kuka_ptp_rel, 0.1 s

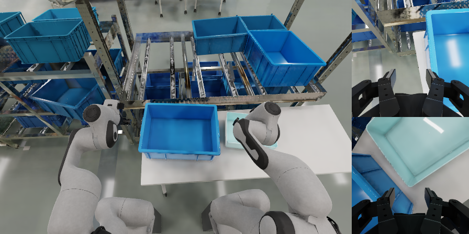R joints 11 -36 -28 -153 -9 129 -8, 385 -348 226, 18 12 -98, -71 -67 -22, 51. L joints -7 -41 14 -150 4 134 -33, 433 297 314, 42 -7 -90, -15 -99 0, 51. Camera -104 6 1182, 54 0 -84, -4 -100 -3

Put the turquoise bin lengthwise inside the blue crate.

R: PTP_REL {A1 0.20, A2 1.13, A3 -1.12, A4 0.88, A5 -0.05, A6 0.05, A7 -2.04}
R: GRIP(51.3)
L: PTP_REL {A1 -0.05, A2 -0.01, A3 0.05, A4 0.00, A5 0.06, A6 0.00, A7 -0.04}
L: GRIP(50.8)
